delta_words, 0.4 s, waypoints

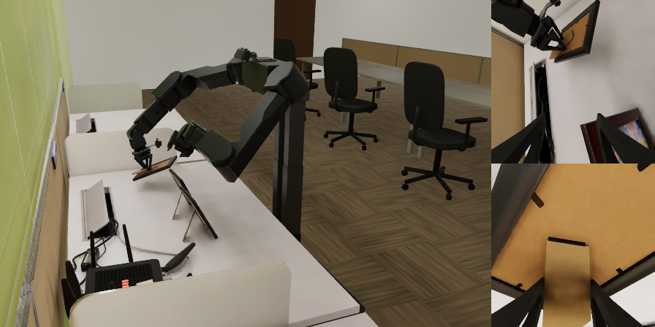R -462 736 1956, 30 95 -9, 48 -23 -85, 45. L -294 588 1756, -51 66 55, 83 54 13, 53. Base. Camera 839, 0 34 94, 100 0 0

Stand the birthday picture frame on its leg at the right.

R right 30 up 20 near 40 tipnear 2 ccw 2 tipright 10 close 17 L right 6 down 2 away 16 cw 7 tipleft 7 open 1 B500500500
